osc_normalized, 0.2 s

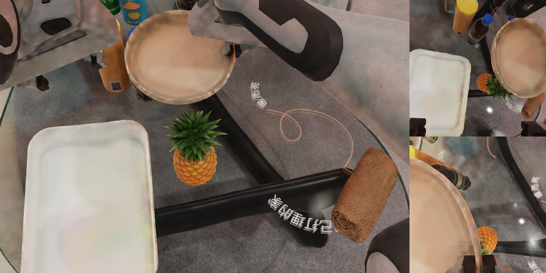R 663 -157 305, 0 38 -93, -8 -92 -38, 5. L 586 105 428, 3 -32 -95, 0 -95 32, 78. Camera 160 3 1001, 45 -10 -89, -21 -98 0

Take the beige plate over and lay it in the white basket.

[-0.036, 0.050, 0.000, 0.009, 0.001, 0.026, 1.00, 0.035, -0.024, 0.017, -0.020, 0.004, 0.007, -1.00]
